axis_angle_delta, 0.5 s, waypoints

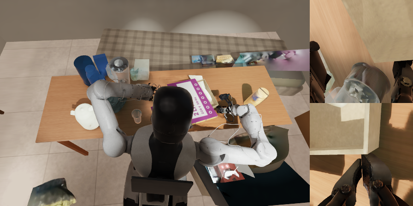R 401 -427 20, 37 49 -79, 42 -85 -33, 0. L 479 93 54, 47 -18 -86, -87 8 -49, 88. Camera -194 46 1203, 46 1 -89, 7 -100 2

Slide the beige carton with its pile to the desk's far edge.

right position: 1.5 -0.6 0.3; rotation: 0.04 -0.28 -0.96 1.9; gripper: 0.0
left position: 2.9 -1.1 0.3; rotation: -0.88 -0.48 0.04 0.6; gripper: 8.8
